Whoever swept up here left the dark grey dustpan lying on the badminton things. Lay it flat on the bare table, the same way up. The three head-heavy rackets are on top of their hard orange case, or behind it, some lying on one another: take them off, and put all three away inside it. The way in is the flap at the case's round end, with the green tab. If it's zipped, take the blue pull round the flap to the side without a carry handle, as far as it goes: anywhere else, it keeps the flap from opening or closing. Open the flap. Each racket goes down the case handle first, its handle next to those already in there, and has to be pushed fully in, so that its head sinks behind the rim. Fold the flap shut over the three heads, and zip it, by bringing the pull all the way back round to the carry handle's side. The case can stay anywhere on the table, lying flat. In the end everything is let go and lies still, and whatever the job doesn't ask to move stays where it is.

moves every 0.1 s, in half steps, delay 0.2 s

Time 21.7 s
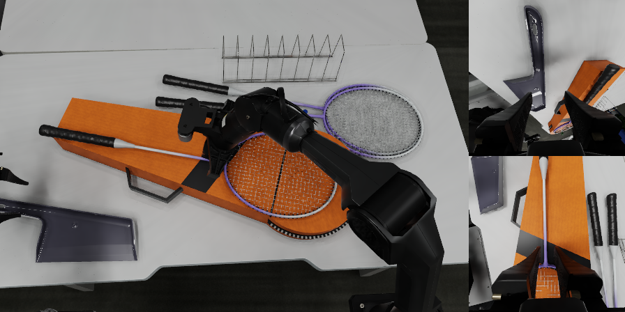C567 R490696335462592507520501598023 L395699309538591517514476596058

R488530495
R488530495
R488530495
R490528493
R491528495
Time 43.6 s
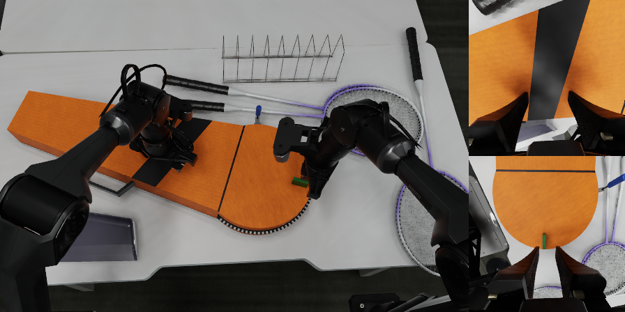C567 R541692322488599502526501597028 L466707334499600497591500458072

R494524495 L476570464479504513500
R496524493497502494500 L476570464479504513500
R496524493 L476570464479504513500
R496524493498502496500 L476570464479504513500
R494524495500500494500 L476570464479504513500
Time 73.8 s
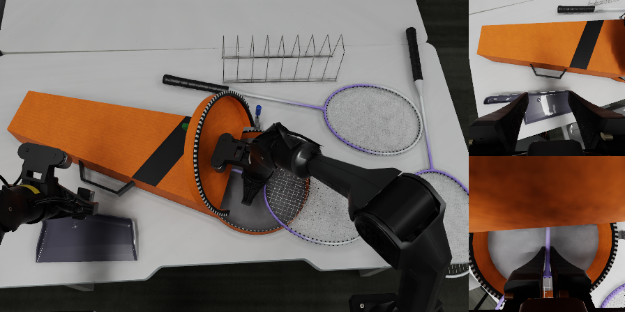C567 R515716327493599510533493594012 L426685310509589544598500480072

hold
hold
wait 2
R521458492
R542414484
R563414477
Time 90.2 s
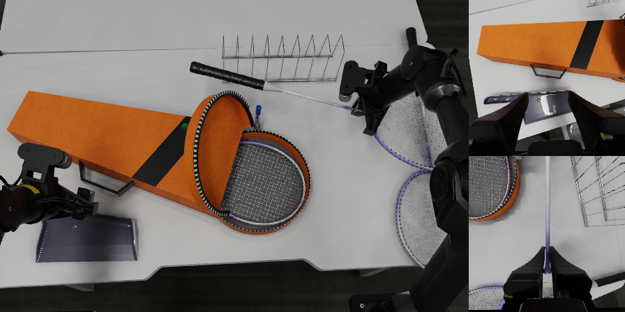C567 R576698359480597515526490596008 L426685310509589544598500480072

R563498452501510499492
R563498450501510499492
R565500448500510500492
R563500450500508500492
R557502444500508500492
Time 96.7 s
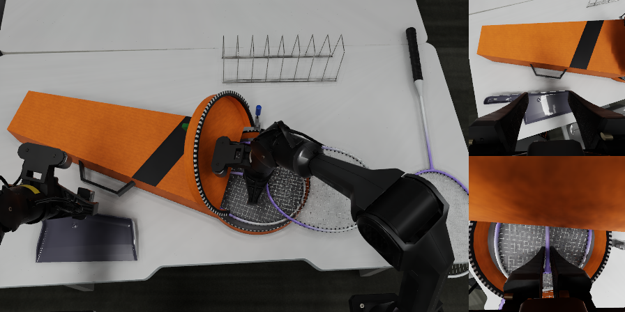C567 R515715328493599510519491598008 L426685310509589544598500480072

R500500500501500501523
R501500499500500500516
hold
hold
hold
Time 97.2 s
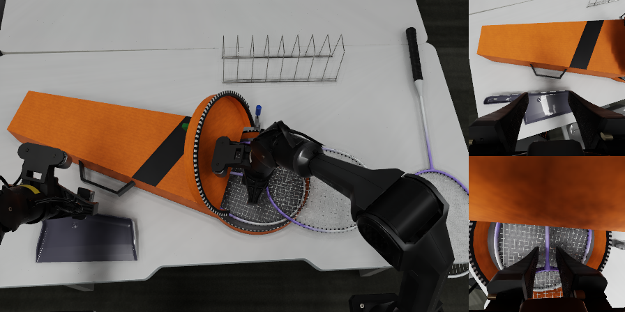C567 R515715328493599510519491598029 L426685310509589544598500480072

hold
R525460493
R549418488
R572420485
R584446483496502499500
R590482480494500497500
R590498477491500497500
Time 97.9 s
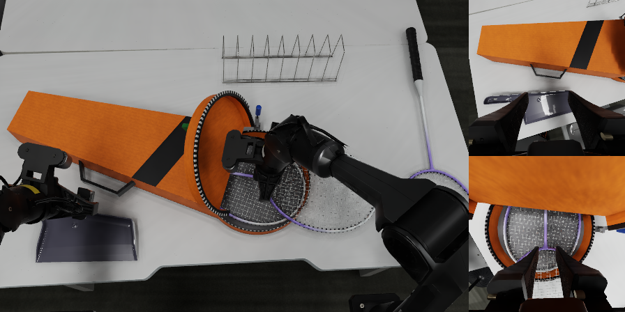C567 R524703326493599512518490598029 L426685310509589544598500480072

R587500477493500499500
R586500479493500499500
R586500479
R584502480496500499500
R584502480494500500500
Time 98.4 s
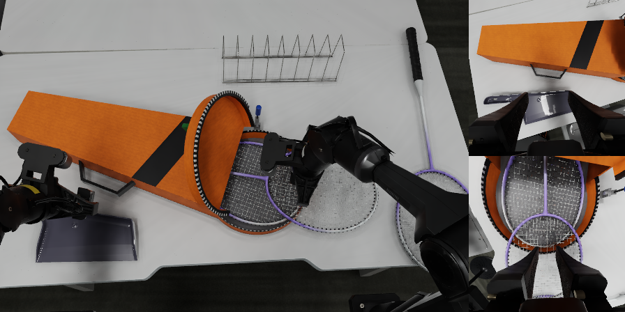C567 R542702323495600508519493598029 L426685310509589544598500480072

R584502480494500500500
R583500479494500500500
R583500476493500499500
R584502477493500499500
R583502476493500499500
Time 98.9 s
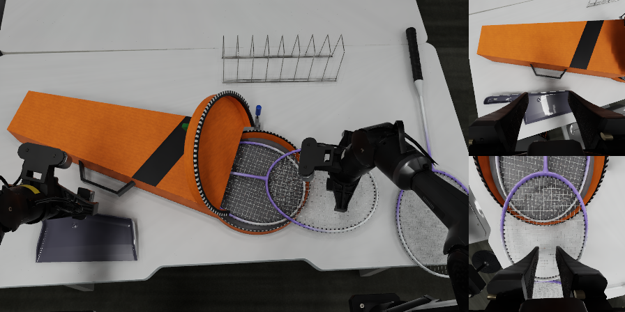C567 R560701319496600506519495598029 L426685310509589544598500480072

R583502476494500500500
R583502476494500500500
R583502476494500500500
R580502476493500499500
R580504476493498499500
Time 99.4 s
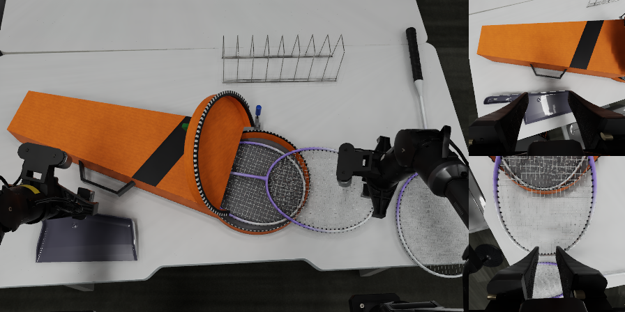C567 R578701316498600503520497598029 L426685310509589544598500480072

R570520478494498500500
R562534481
R538554486
R518566495
R486558506
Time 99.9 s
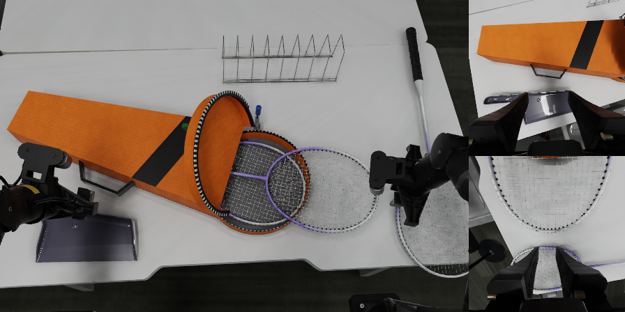C567 R591704311498600499520501598029 L426685310509589544598500480072

R462546511
R437528518
R420516518
R420510518
R417508519
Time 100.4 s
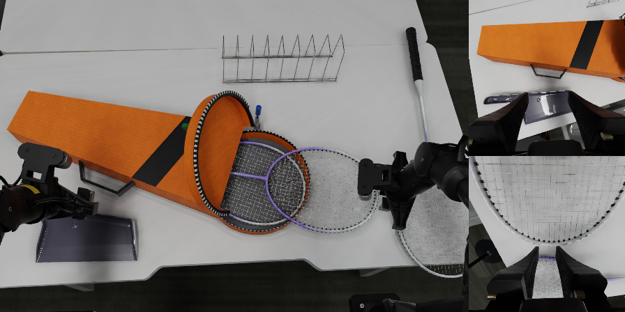C567 R583712313498600500518501598029 L426685310509589544598500480072

R416506523
R420502527
R419502528
R416502528
R417502527
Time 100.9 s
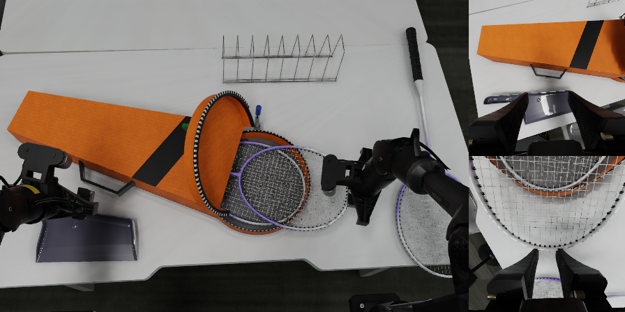C567 R567713315498600499519502598029 L426685310509589544598500480072

R423502524
R429502521
R435502516
R440502515
R444502513
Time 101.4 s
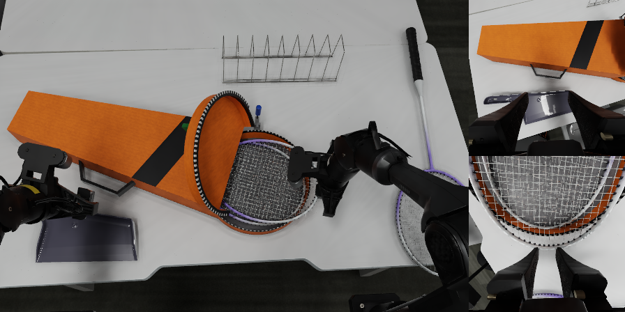C567 R551713320498600501519500598029 L426685310509589544598500480072

R444502513
R458510510
R471518508
R499470501499514504500
R518418501502526513500
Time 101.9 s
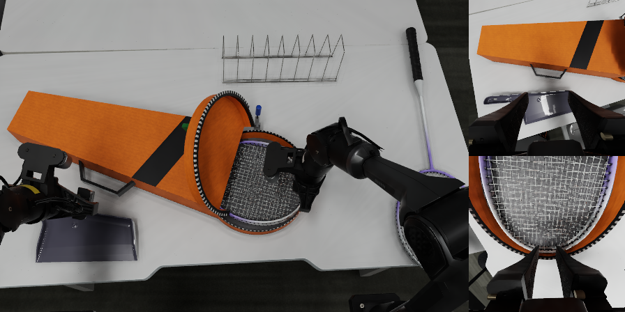C567 R541714322498600500519500598029 L426685310509589544598500480072

R532376497505536518500
R538360497506542522500
R525406496503530517500
R510452498500516508500
R500486500499506504500
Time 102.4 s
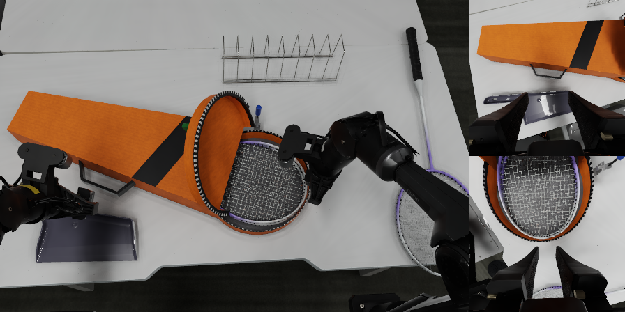C567 R547694321490599505538499592029 L426685310509589544598500480072

R497494503
R496496504
R496496504
R496496504
R499496504
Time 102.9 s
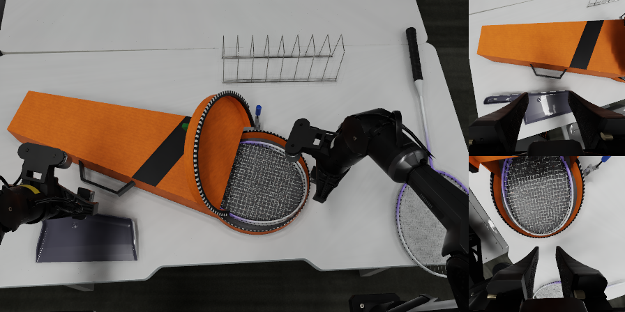C567 R547693320489599505540500592029 L426685310509589544598500480072

hold
hold
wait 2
R507502504500504500500
R522504518500512500500
R547508535501526501500
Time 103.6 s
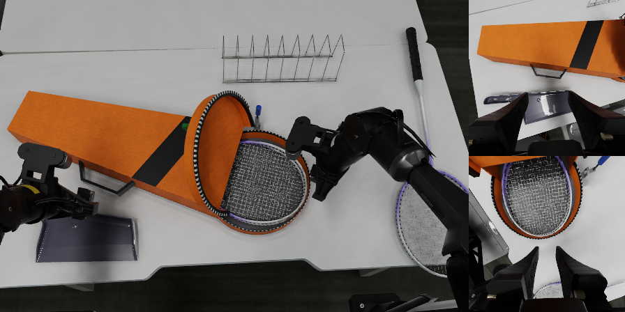C567 R547692321488599505541500591029 L426685310509589544598500480072

R575512551502542504500
R604520561503556506500
R628522570507568507500
R650524571510576507500
R669526562512580505500
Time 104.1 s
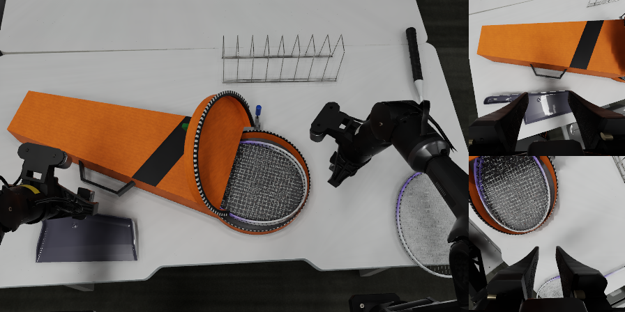C567 R563694329488599509566501575029 L426685310509589544598500480072

R681526549513582504500
R685526530513580504500
R682524513511576502500
R667522500511568502500
R645518491510558501500
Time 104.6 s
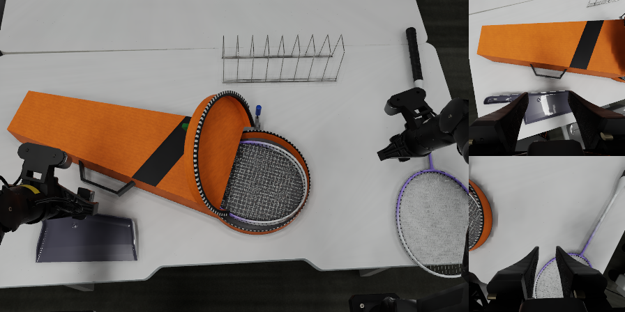C567 R599699336493598521596501527029 L426685310509589544598500480072

R614514489508546500500
R576510492507530498500
R540508499504516498500
R516506504503506497500
R506506505
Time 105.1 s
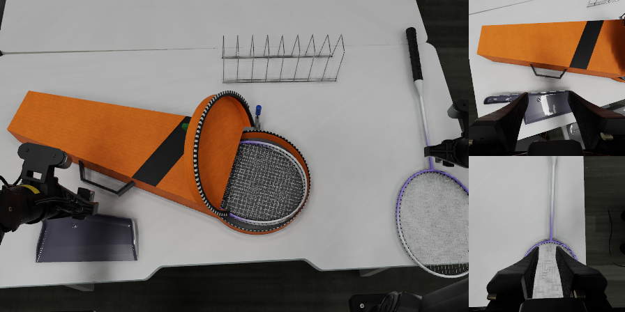C567 R621701333500597526600501497029 L426685310509589544598500480072

R503506506
R503506506
R503506506
R503504503
R501504501
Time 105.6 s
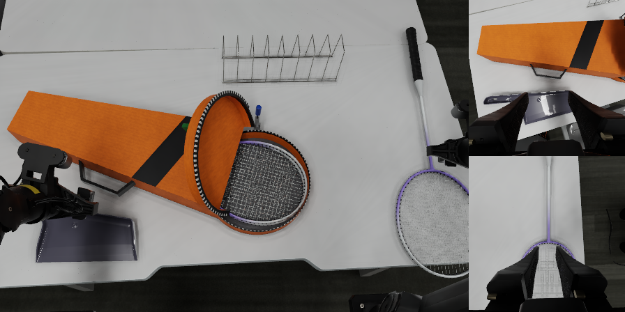C567 R621701334501596527600500496029 L426685310509589544598500480072

hold
hold
hold
hold
R501526514494500500495
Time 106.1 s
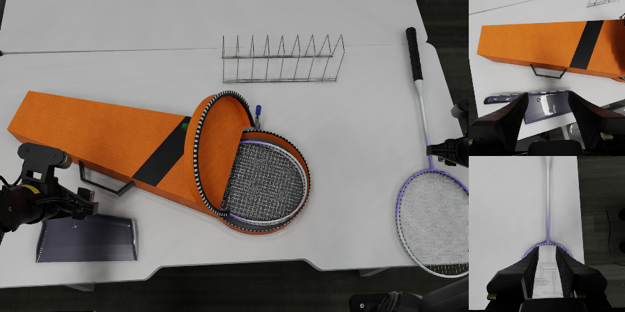C567 R621702334501596527600500496029 L426685310509589544598500480072

R502552530490500502495
R506566541487498502500
R510562542489498500500
R511552538490500499500
R510542534493500499500
R506524522
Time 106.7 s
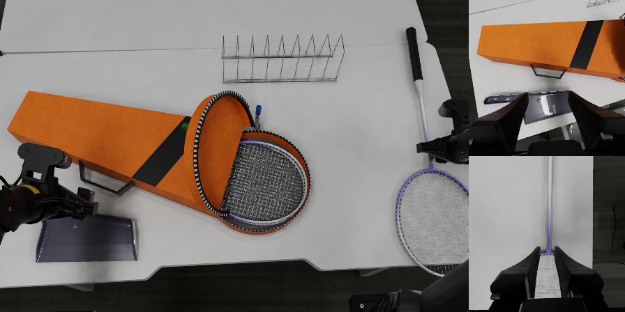C567 R622714340499598518600501497024 L426685310509589544598500480072

R506520517
R505518513
R503518514
R503510511
R503508511
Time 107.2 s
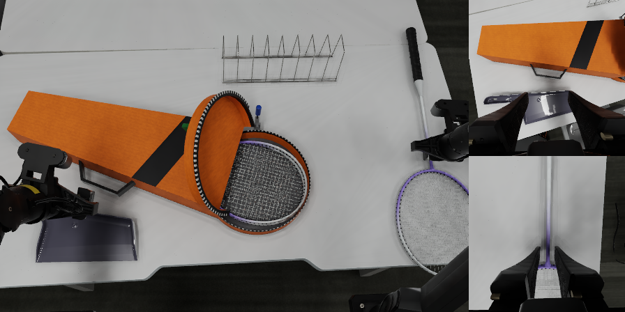C567 R622721342499599516600501497024 L426685310509589544598500480072

R505508510
R505506510
R505508510
R502510510
R500512508
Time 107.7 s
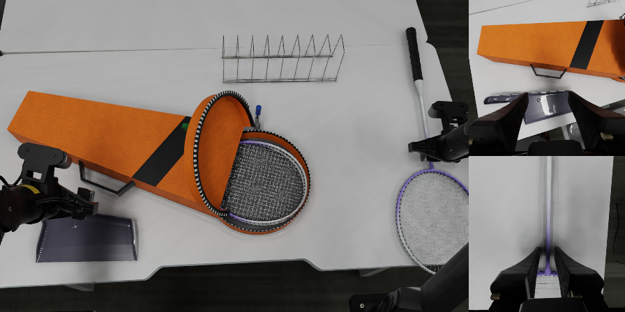C567 R622723343500599516600501497024 L426685310509589544598500480072

R500512506
R499512501
R499510499499500501475
R499510499499500501475
R498512496499500501489
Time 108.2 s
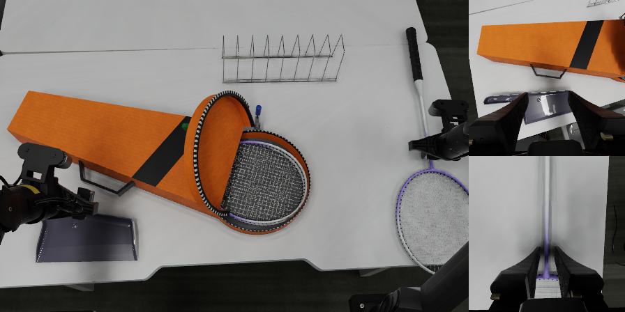C567 R623723345501598518600500497011 L426685310509589544598500480072

R498510496499500501493
R498510496499500501493
R498510496499500501493
R498510496
R498510496
R498508496
R498508496
R498508496
R498508496
R498508496
R498508496
R497484497
R499460499
R498426487504500501492
R498392479513500501492
R499382477520500499492
R501394476520500499492
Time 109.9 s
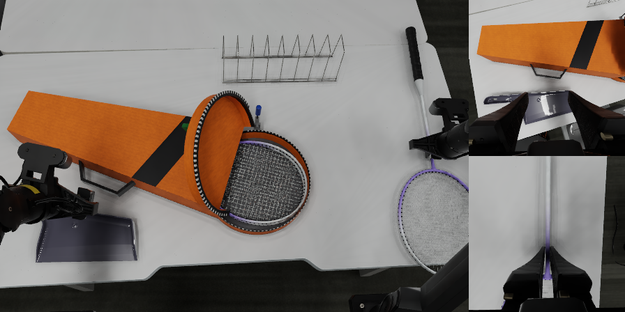C567 R622717344500598519600500497008 L426685310509589544598500480072

R498408476516500501492
R495412473516500501492
R494436480511500502492
R495458487506500503492
R496476493
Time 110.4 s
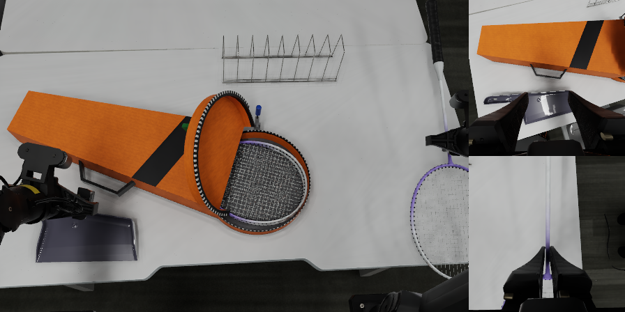C567 R623700340502595531600499497008 L426685310509589544598500480072

R496482493
R497480494
R498480496
R499482499
R500486500
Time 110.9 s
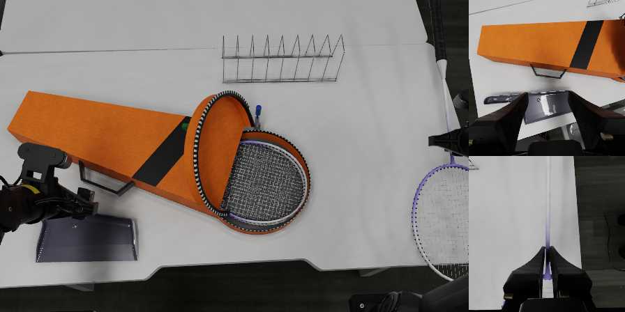C567 R622699339500595531600500497008 L426685310509589544598500480072

R500490503
R502494504
R502496504
hold
hold
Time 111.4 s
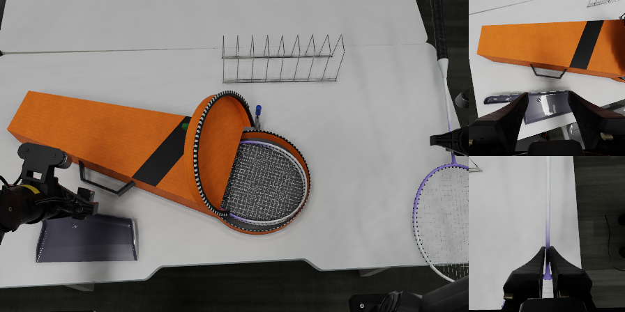C567 R622698339500595531600501497008 L426685310509589544598500480072

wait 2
R489500479499484499492
R477502457497468497492
R468504437496454499492
R462512426493450499492
R461512425492448500492
R459512426492448500492
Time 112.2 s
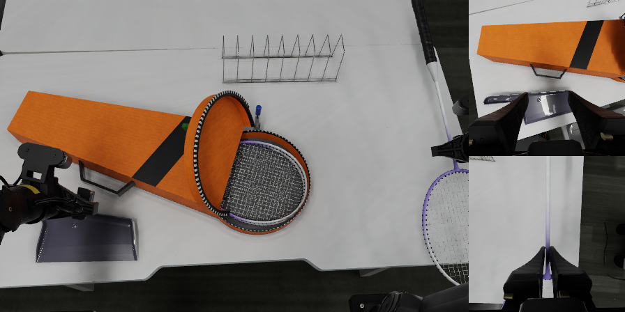C567 R619696332496595531599499517008 L426685310509589544598500480072

R459512426492448500492
R458512425492448500492
R459512424492448500492
R459510424492448500492
R459510424492448500492
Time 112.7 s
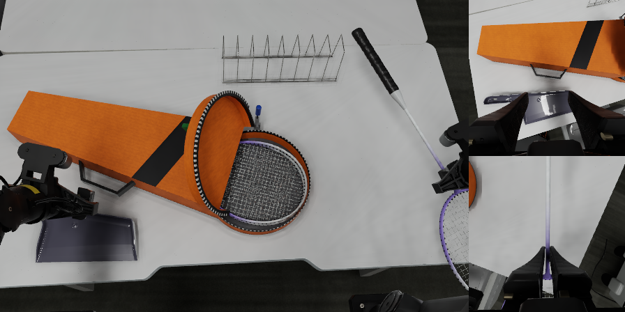C567 R613696319488596525586498550008 L426685310509589544598500480072

R458510422492448500492
R461510428489448498492
R464510431487448493492
R471510440483452486492
R474508449480454481492
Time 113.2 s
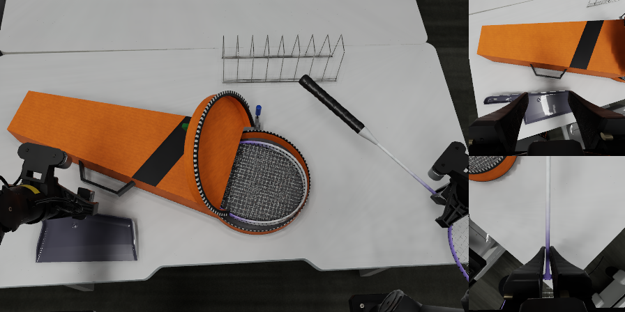C567 R607696307483597517565498576008 L426685310509589544598500480072

R473508461478456477492
R473508467478458474492
R467514486481462477492
R460520501482466478492
R448528512487476488492
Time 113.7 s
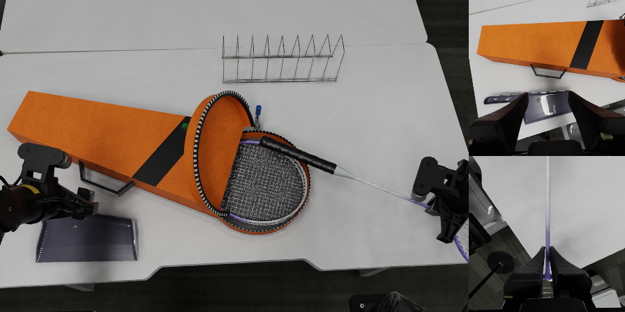C567 R602695303496600504538497592008 L426685310509589544598500480072

R441536516491484495492
R431542515496492502492
R426542515497498506492
R423542516499500507492
R419538517497502509492
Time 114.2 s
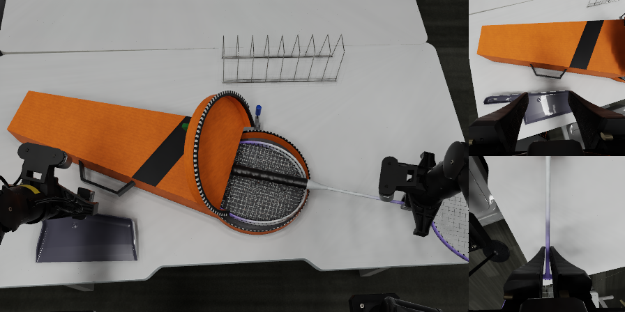C567 R590699307500600501526499597008 L426685310509589544598500480072

R416536517497502509492
R417532516497502509492
R416530517499502507492
R413526520500502506492
R414522521
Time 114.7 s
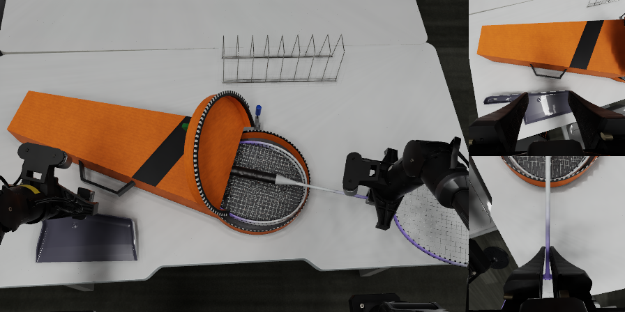C567 R573704311494600501525501597008 L426685310509589544598500480072

R415518524
R415518527500504503492
R416516526
R416516526
R413516526
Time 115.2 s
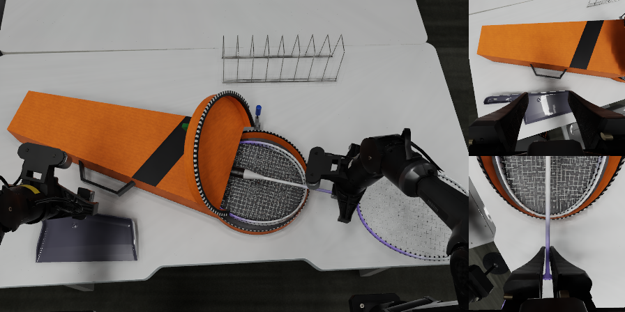C567 R556707316492600501526501597008 L426685310509589544598500480072

R415518524
R415518524
R415518524
R417520524
R422520523500500500492
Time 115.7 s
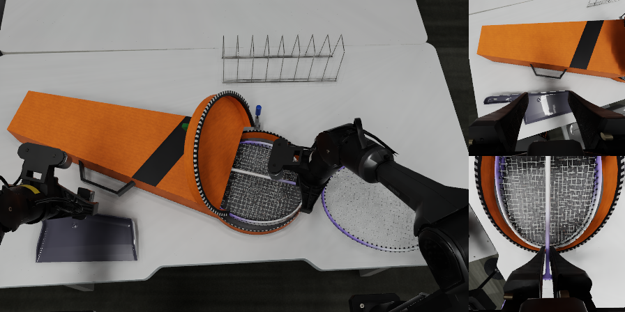C567 R538709321491600501527501596008 L426685310509589544598500480072

R431522518
R441522513
R451520509
R468516503
R476516502499500499492
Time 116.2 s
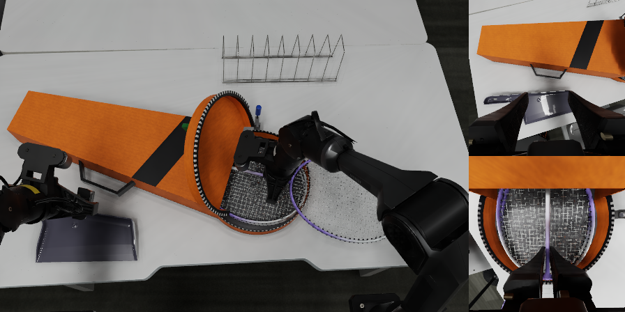C567 R523711326489599503527500596008 L426685310509589544598500480072

R482516499
R483516501
R483514501
R483514501
R484514499
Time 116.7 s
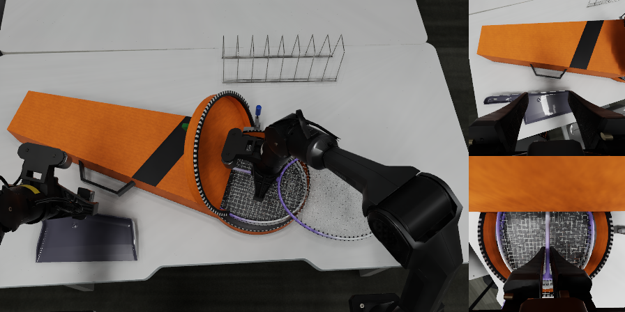C567 R518712328489599503528500596008 L426685310509589544598500480072

R486514498
R490514496
R496512493
R501512493
R504510493
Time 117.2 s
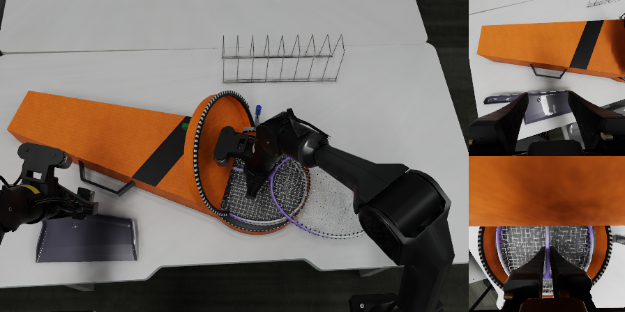C567 R515713328488599503528500596008 L426685310509589544598500480072

R504510493
R504510493
R503510494
R503506497
hold
hold
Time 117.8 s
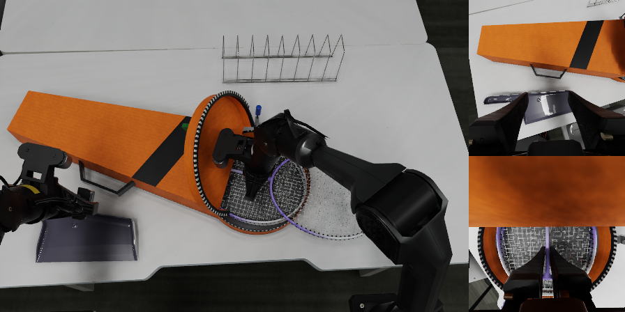C567 R515714328490599502527501596008 L426685310509589544598500480072

hold
hold
R500500500501500501522
R500500500501498501522
R500500500501498501517
hold
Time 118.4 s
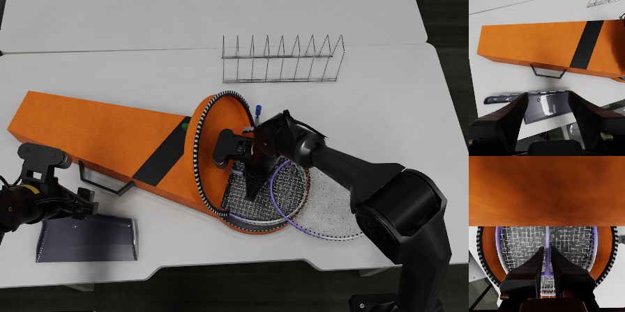C567 R515714328490599502527501596027 L426685310509589544598500480072

hold
hold
hold
R521458495
R545416490
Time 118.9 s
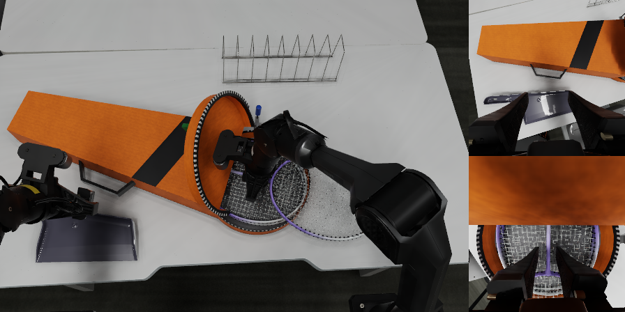C567 R515715327491600502527501596029 L426685310509589544598500480072

R566418482
R584444477496502496500
R591480473494502495500
R592496471494502495500
R590500471497500494500
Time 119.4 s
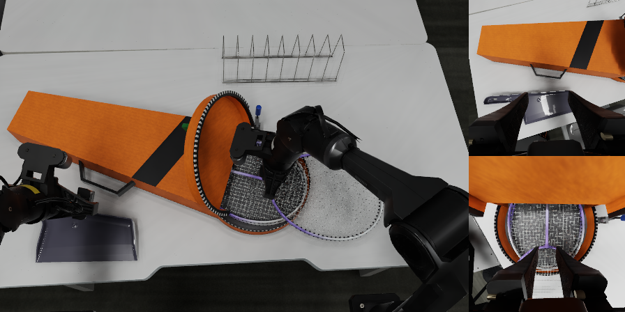C567 R526702325489599503527499596029 L426685310509589544598500480072

R587500474
R588500476497500494500
R586500479
R586500479
R587502477498500496500
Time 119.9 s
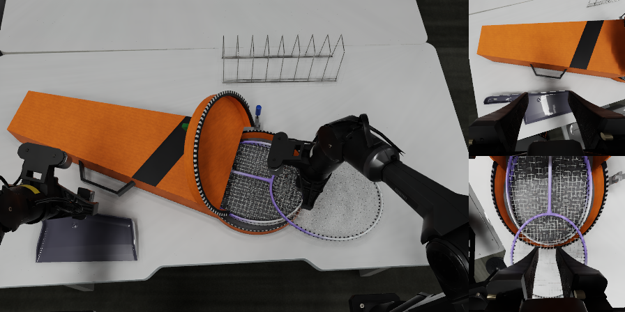C567 R544701319492600501527501596029 L426685310509589544598500480072

R586502479
R586502479498500496500
R587500477
R585500476498498496500
R587500474
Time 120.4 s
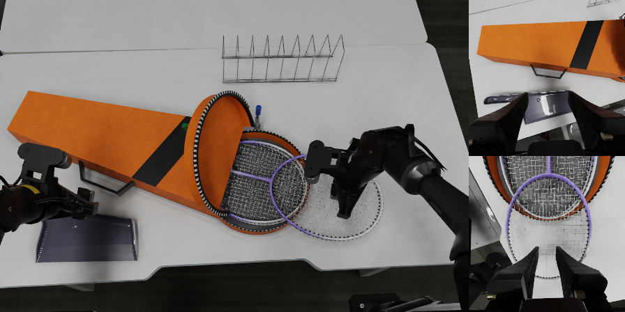C567 R562701314494600501527501596029 L426685310509589544598500480072

R588502473497498494500
R587502471497498494500
R585502470496500496500
R585502470496500496500
R573520472496498496500
